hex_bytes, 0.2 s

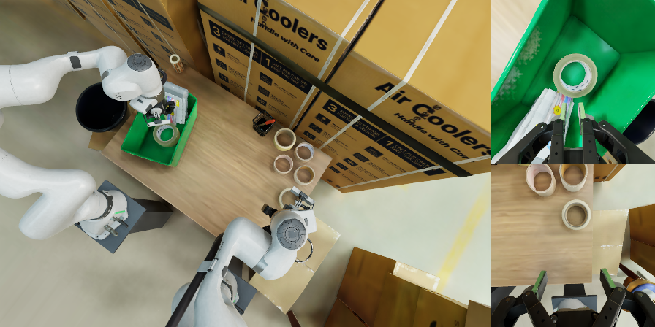R 124 954 -25, 6 99 8, 82 0 -57, 85. L -363 1061 399, -10 98 -14, -96 -13 -25, 19. Camera 1201, 0 98 18, 100 0 0

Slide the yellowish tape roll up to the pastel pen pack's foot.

80080080080080080000588683D8A58087EEA4FCA1
